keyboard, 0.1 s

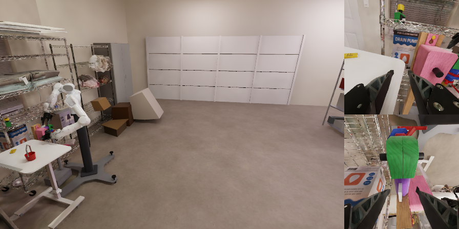R -1661 950 2139, -3 85 -53, 98 -7 -18, 65. L -1538 1004 1882, -96 24 16, 13 -14 98, 39. Camera 1026, 0 35 94, 100 0 0

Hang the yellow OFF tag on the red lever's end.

L> a8 f1 s12 q1 l2 z31
